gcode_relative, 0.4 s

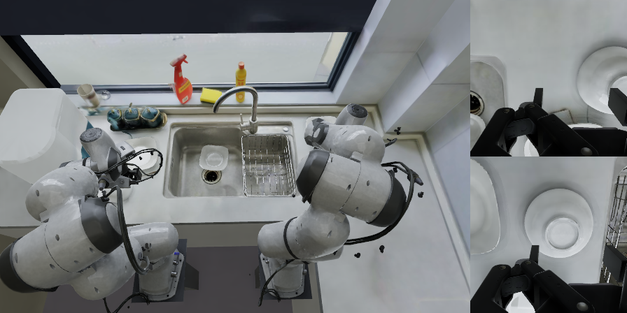R 395 -462 352, 1 0 -100, 0 100 0, 75. L 288 391 350, -7 -1 -100, 0 100 -1, 76. Camera -147 -45 1421, 46 -1 -89, -2 -100 1

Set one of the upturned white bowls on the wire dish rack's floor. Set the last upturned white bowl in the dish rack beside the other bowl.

T1 G91 G1 X-0.5 Y-1.2 Z-18.3 A0.0 B0.0 C0.0 S75.9
T2 G91 G1 X12.3 Y50.2 Z-9.1 A0.0 B0.0 C0.0 S75.5
